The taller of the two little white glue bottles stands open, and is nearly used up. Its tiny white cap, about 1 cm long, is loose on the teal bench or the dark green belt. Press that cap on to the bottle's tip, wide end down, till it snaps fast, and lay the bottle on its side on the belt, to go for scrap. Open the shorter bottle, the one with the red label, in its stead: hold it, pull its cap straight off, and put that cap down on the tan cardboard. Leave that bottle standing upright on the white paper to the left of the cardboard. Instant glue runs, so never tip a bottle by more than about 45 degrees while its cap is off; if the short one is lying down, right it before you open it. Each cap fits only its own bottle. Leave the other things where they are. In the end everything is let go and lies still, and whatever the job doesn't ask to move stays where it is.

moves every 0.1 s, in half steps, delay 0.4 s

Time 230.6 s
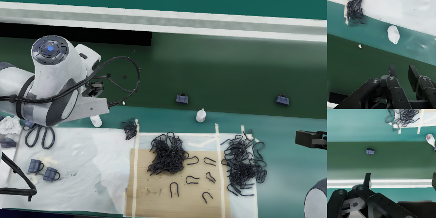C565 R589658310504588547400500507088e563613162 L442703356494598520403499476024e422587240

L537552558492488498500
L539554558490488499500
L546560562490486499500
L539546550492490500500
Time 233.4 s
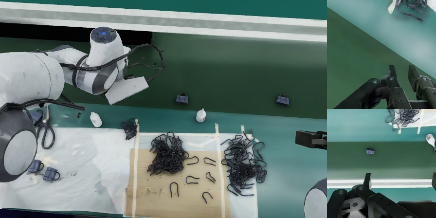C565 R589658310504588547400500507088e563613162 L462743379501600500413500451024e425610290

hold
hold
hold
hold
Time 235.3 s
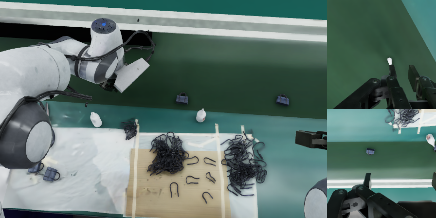C565 R589658310504588547400500507088e563613162 L457747391498600501438500421024e427617296

L510502499496494494500
L510500495496496494500
L510498495496496494500
L510498493496496494500
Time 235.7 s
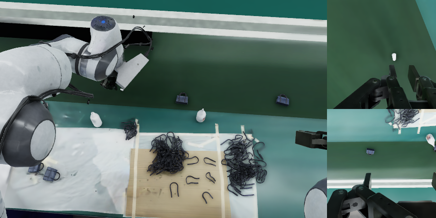C565 R589658310504588547400500507088e563613162 L457748393498600501444500417024e427619297

L508498496
L506498498
hold
hold
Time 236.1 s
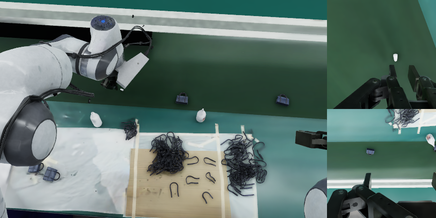C565 R589658310504588547400500507088e563613162 L457748393499600500446500416024e427619298

hold
hold
hold
hold
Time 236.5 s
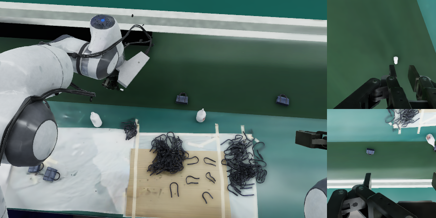C565 R589658310504588547400500507088e563613162 L458747393500600499447500415024e428619298

hold
L500512500500496500500
L500520502500492500500
L500528504500490500500
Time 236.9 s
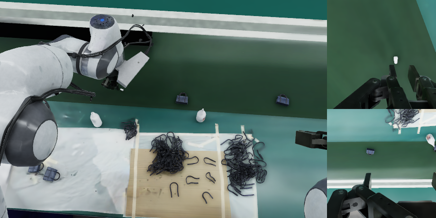C565 R589658310504588547400500507088e563613162 L458748393500600499446500416024e428620298

L500528506502488502500
L502522508504488502500
L505518510504488500500
L507518510504488500500
L505518512504486500500
L505520512504486500500
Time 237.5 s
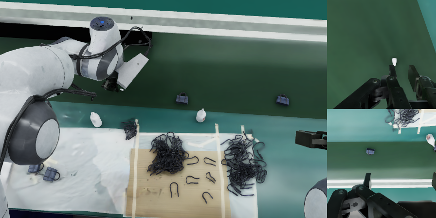C565 R589658310504588547400500507088e563613162 L457751392500600498448498415024e428621299

L505516510504488500500
L505510510504492500500
L504506508504494500500
L502502508504494500500
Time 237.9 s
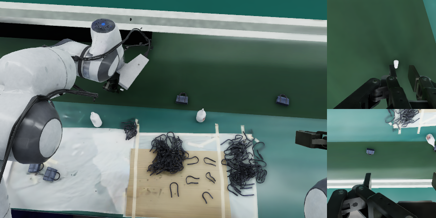C565 R589658310504588547400500507088e563613162 L458753393500600498451498413024e429622300

L502502508504494500500
L502502508504494500500
L502502506504494502500
hold
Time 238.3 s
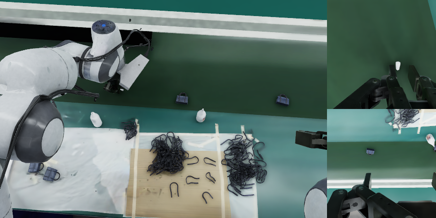C565 R589658310504588547400500507088e563613162 L458754393500600498452498412024e429623300

hold
hold
hold
L496500498
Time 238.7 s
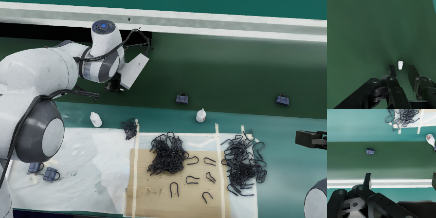C565 R589658310504588547400500507088e563613162 L458754394501600499454500411024e429623300

L496500498
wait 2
L498500498500502500485
L498502498500502500485
L498502498500502500487
L498502498
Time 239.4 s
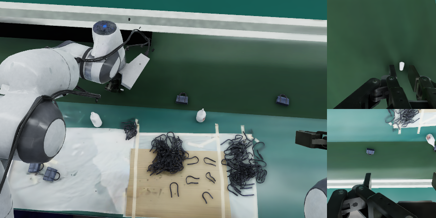C565 R589658310504588547400500507088e563613162 L458755394500600500455500411024e430624300

L498504498
L498504498
L498504498
L498504498
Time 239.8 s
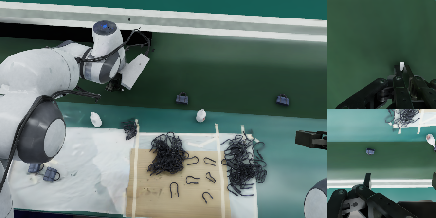C565 R589658310504588547400500507088e563613162 L458755394500600500455500411010e430624300

hold
hold
L500502498
L500504498
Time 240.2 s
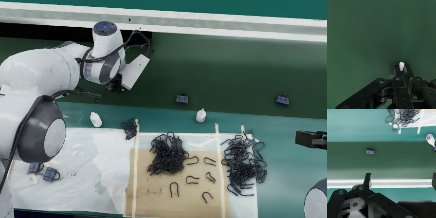C565 R589658310504588547400500507088e563613162 L458755394500600500455500411010e430624301

L502504498
L502506498
L502506498
L502506498
L502506498
L502506498
L502506498
L502506498
L502506498
L502506498
L502502498
L502498498
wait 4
L502498498500500500490
L502498498500500500490
L502498498500500500490
hold
hold
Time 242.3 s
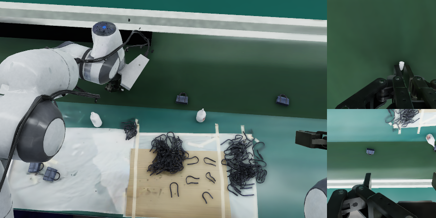C565 R589658310504588547400500507088e563613162 L458755394500600500454500411010e429624301

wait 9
L500490498
L500482498
L498452500500512500496
L498422500500524500496
L496410500498528500496
L488404495498536502496
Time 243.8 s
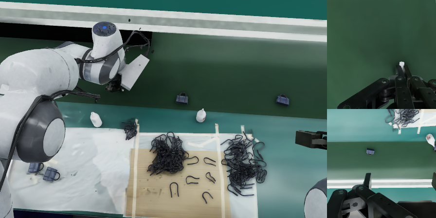C565 R589658310504588547400500507088e563613162 L458755394500600500454500411005e429624300

L482406493498544504496
L477420489500550504496
L473430488500552506496
R477514511494506500500 L471442486502552506496
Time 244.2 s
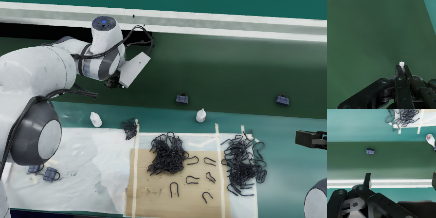C565 R589658310504588547400500507088e563613162 L459748395501600501445501417005e429620298

R455526521486510501500 L471448484502552506496
R434538532480516503500 L471454484502552504496
R420546541474518503500 L469456486504552504496
R419546547472520506500 L467458488506552504496
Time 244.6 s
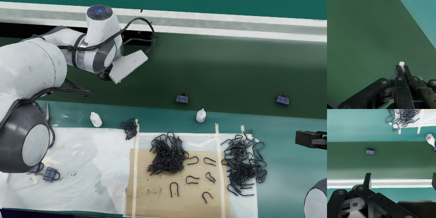C565 R589658310504588546400501507088e563612163 L457736394499600502423501436005e426613293

R419542549472520508500 L467460490506552504496
R419540551473520510500 L469462490508554504496
R417540549473520510500 L469462490508554504496
R417540547471520510500 L469464490508552502496
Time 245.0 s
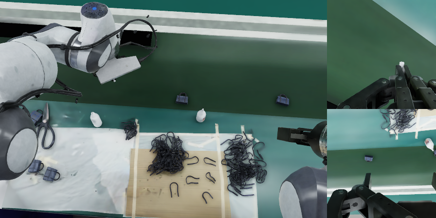C565 R581664312507592540401502514088e562608167 L454731392499600504410500456005e424609289

R414540545471520510500 L469464490508552502496
R414538545471520512500 L467466490508552502496
R415538547473520512500 L467466490510552501496
R415538547473522512500 L469466490510552499496
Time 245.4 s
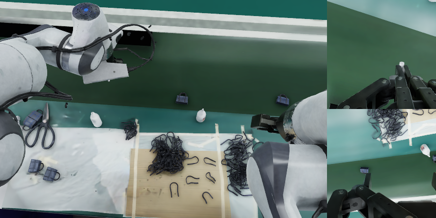C565 R568671319508596527403501524088e561598181 L451727389500600507401501486005e421605285

R414540545473522512500 L469468490508552500496
R414540545473522512500 L471468490508550498496
R414540545473520514500 L473468489508550496496
R414540545473520514500 L477468489508550492496
